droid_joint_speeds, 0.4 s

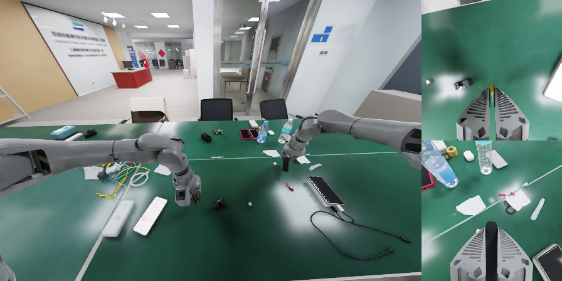R joints 28 -63 -93 -71 135 -38 -48, 631 -481 70, 33 -18 -93, -49 -87 0, 31. L joints -22 62 95 -129 27 -20 -69, 362 101 59, 5 -15 -99, 0 99 -15, 12. Base. Camera 51 27 646, 81 0 -59, -1 -100 -1

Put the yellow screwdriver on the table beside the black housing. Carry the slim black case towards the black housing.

[0.00, 0.00, 0.00, 0.00, 0.00, 0.00, 0.00, 0.78, -0.18, -0.23, 0.22, -0.10, 0.14, 0.00, 0.03, 0.94, 0.000, 0.000, 0.000]
